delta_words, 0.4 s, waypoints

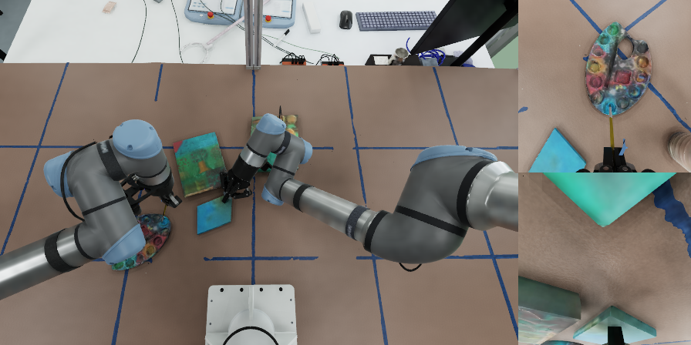R -95 803 193, -48 66 -57, 77 1 -64, 0. L -260 709 166, -13 98 -15, -76 0 65, 5. Camera 829, 2 94 34, 100 -2 0

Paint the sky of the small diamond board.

R down 4 near 2 tipright 1 open 1 L right 4 down 16 away 6 tipaway 0 close 5
